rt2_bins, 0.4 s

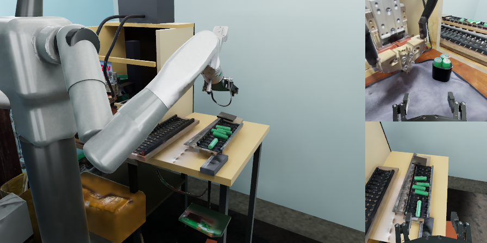R 360 -440 263, 77 30 -56, 37 -93 0, 70. L 286 153 53, 79 -52 -33, -55 -83 0, 70. Camera -418 -939 515, 71 60 -36, 65 -76 0

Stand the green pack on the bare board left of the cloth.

0 128 128 128 128 128 128 0 140 94 133 133 130 142 0
